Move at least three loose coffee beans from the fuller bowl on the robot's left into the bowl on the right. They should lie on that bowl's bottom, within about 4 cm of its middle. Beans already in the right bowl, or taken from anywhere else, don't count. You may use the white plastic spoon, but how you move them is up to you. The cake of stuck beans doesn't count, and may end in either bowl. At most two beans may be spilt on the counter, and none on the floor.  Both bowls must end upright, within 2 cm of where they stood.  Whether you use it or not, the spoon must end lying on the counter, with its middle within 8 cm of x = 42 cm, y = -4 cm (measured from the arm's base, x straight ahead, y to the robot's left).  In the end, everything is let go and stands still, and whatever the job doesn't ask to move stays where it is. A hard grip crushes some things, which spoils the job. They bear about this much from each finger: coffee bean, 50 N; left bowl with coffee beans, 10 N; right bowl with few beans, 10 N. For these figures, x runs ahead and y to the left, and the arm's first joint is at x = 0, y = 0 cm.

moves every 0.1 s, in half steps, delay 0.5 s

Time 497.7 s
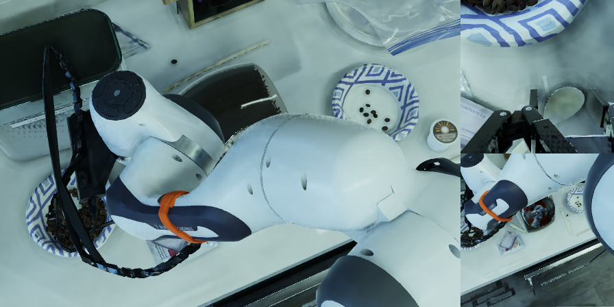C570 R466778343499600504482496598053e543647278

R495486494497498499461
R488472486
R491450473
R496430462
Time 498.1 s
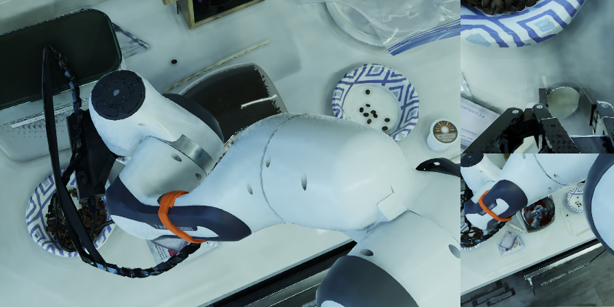C570 R466778343499600504482496598039e543647278

R512422440497498499490
R527422421499496498490
R548438404498486496490
R565454393497476495490
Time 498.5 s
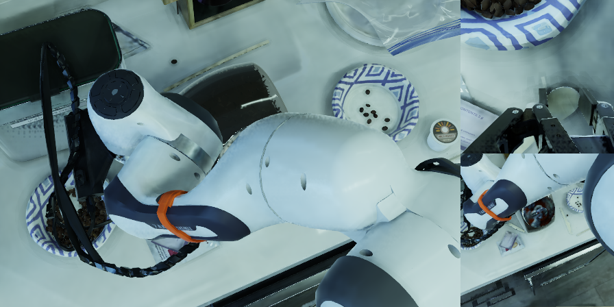C570 R464776343499600504481495598039e543646277

R579470395498468496490
R586478400499462498490
R595484408500458500490
R600488414500454500490
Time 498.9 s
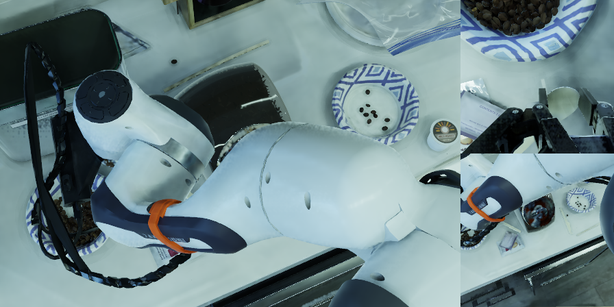C570 R462768336498600505480495598039e544641271

R608488421502450499490
R612488428502448499490
R614488438504446498490
R618488445504444500490
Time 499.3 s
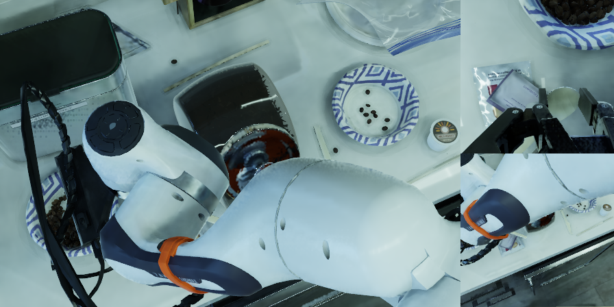C570 R469765323499600503463497593039e548634261

R619490456506444499490
R621490464506444499490
R624490475506444499490
R625492482506444499490
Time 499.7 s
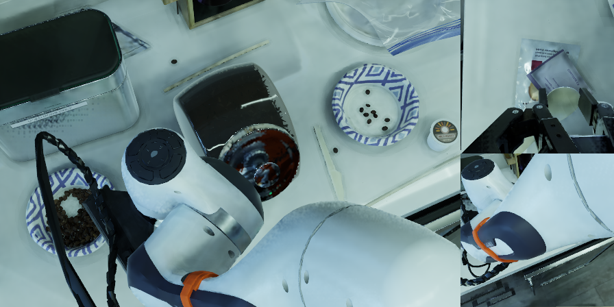C570 R481765313498600500440499580039e552629249

R622492488506446499490
R618492490504446500490
R614492494504446500490
R613492497504448500490
